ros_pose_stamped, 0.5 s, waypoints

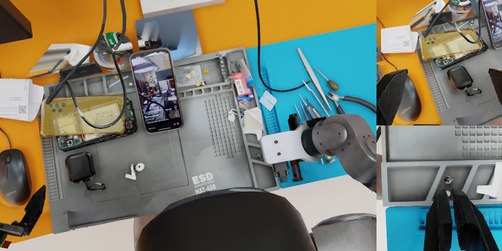R 133 -149 23, 0 50 -86, 100 -2 -1, 5. L 162 273 173, 74 -33 -59, -38 -92 4, 82. Camera 104 18 698, 17 -4 -98, -21 -98 0
right_pose: {position: {x: 0.1326, y: -0.1485, z: 0.0232}, orientation: {x: -0.690, y: -0.675, z: -0.184, w: 0.185}}
right_gripper: {position: 0.0047}
left_pose: {position: {x: 0.1620, y: 0.2733, z: 0.1730}, orientation: {x: 0.876, y: -0.166, z: 0.440, w: 0.105}}
left_gripper: {position: 0.0822}

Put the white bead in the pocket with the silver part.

right_pose: {position: {x: 0.1330, y: -0.1485, z: 0.0220}, orientation: {x: -0.690, y: -0.676, z: -0.184, w: 0.185}}
right_gripper: {position: 0.0197}
